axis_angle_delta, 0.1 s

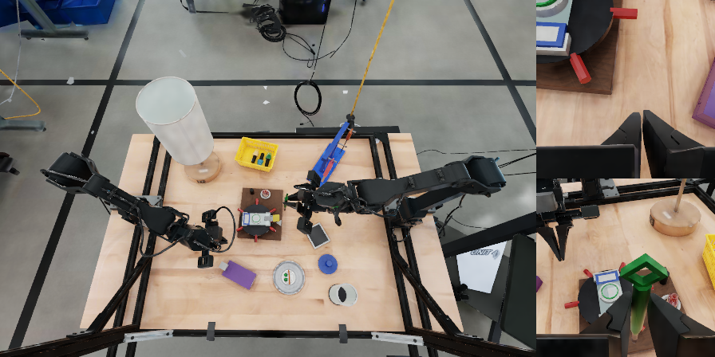R 4 -46 203, 20 82 -54, 97 -24 0, 10. L -91 162 56, -1 -63 -78, -100 -3 4, 0. Camera -253 6 932, 41 1 -91, 1 -100 -1

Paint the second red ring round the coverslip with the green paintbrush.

right position: 0.6 -2.7 0.2; rotation: -0.24 -0.28 -0.93 1.0; gripper: 0.0
left position: -0.5 1.5 -0.4; rotation: -0.47 0.01 -0.88 4.6
